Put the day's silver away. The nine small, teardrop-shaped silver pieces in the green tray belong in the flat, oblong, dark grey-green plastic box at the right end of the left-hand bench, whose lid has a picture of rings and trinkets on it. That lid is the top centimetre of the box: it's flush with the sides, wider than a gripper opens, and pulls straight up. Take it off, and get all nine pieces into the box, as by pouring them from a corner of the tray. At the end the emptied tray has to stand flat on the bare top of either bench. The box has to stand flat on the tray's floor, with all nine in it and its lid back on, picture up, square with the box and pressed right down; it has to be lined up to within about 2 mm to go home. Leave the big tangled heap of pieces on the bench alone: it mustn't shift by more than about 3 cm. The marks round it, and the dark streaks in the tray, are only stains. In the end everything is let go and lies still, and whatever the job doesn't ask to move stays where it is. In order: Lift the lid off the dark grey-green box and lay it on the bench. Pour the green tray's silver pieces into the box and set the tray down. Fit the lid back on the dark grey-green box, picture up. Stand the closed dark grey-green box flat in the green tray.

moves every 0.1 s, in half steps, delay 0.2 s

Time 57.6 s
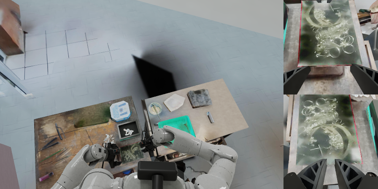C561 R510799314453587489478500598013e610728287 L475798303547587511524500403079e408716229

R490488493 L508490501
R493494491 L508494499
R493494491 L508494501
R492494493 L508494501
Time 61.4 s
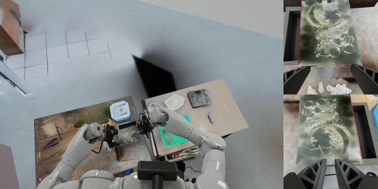C561 R506796342452587489478500598013e596723300 L471795331548587511523500403079e409725252

R489496511 L507496518
R489496511 L507496518
R489496511 L507496518
R489494509 L507496516
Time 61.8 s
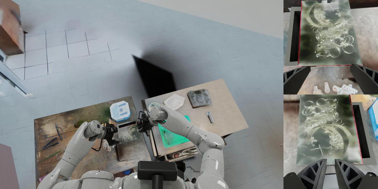C561 R506796345452587489478500598013e594723302 L470795335548587511523500403079e410726254

R489494507 L507496515
R490496505 L505496512
R490496505 L505496512
R492496505 L507496511
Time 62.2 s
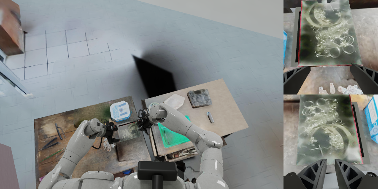C561 R505796348452587489478500598013e592722303 L470795337548587511523500403079e411727256

R492496505 L507496511
R492496503 L507496511
R490496501 L507496509
R490496501 L507496509
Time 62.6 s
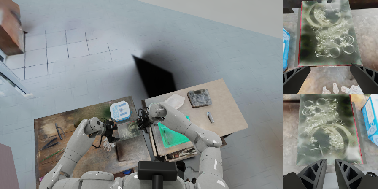C561 R505796350452587489478500597013e591722304 L469795339548587511523500403079e411727258

R490496501 L507498509
R492494503 L507498509
R490494503 L507496511
R490496503 L507496511
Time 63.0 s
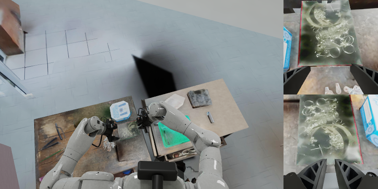C561 R505796351452587489478500598013e590722304 L469795340548587511523500403079e411727259

R490496503 L507496511
R492496503 L507496509
R492496501 L507496509
R492496499 L508496505
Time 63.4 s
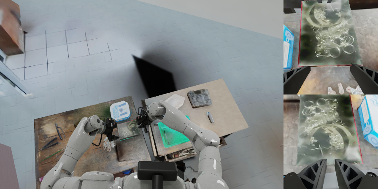C561 R505796352452587489478500598013e589722305 L469795342548587511523500403079e412728260

R490496497 L508498503
R490496497 L508498503
R492494495 L508496503
R492494495 L508496503
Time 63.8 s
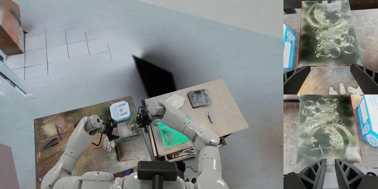C561 R505796353452587489478500598013e588721305 L469795342548587511523500403079e412728260

R492496495 L508496501
R492496495 L508496503
R492496495 L508496503
R492496495 L508496503
R492496495 L508496501
R492496495 L508496501
R492496495 L508498501
R492496495 L508498501
R492498497500500500500 L508500503500502496500
R492500497 L508504503
R492504497 L508506503
R494508498 L510506501
R492510495 L508508501
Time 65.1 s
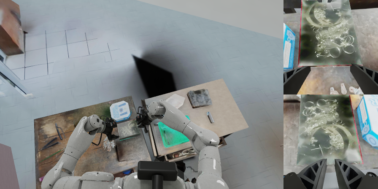C561 R504796353453587489478500598013e588721305 L469796343548587511523500403079e412728261

R492512495 L508508499
R504508498 L498504496
R514502499 L488500495
R516510501 L488508495
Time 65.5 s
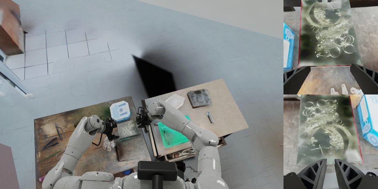C561 R504797353453587489478500598013e587722305 L469798343548587511523500403079e413729261

R516520503 L486520495
R512528505 L492526497
R506528502 L498528496
R504522500 L500520498
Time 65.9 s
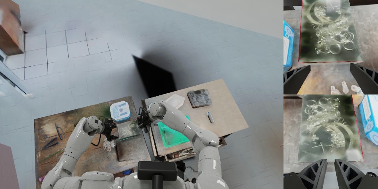C561 R506799353451587489477500597013e588722305 L467799343550586511522500403079e413729260

R500512500 L504508500
R498506502 L508502503
R494506500 L512502503
R494506500 L512502503
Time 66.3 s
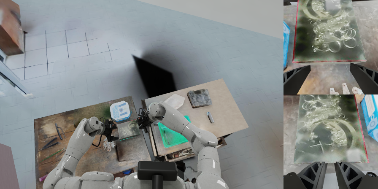C561 R505801353451587488477500597013e587723304 L468802342550586511522500403079e414730260

R492506499 L514500503
R488504497 L518500501
R488490495 L516486501
R488478495 L516474499
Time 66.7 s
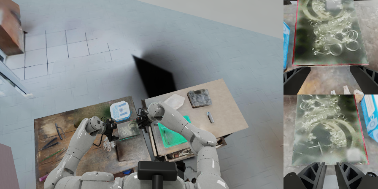C561 R504802353452587489478500598013e586723305 L468803343548587511523500403079e414730261

R488468495 L516464501
R488464495 L516460501502502494500
R488474495 L514472501
R486486495 L514486499
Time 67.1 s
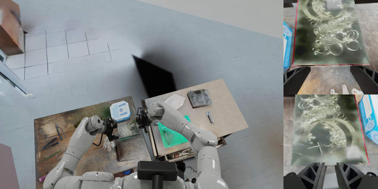C561 R504800353454588490479500598013e586723305 L468800343547587511523499403079e414730261

R488492493 L514492499
R488492493 L514492499
R488492495 L514492499
R486492495 L514492499
R486492495 L514492499
R486492495 L514492499
R486492495 L514492499
R486492495 L514492499
R486492495 L514494499
R486492495 L514494499
R486492495 L514492499
R496486494 L522484499
R504478494 L532478500
R510472495 L536474500
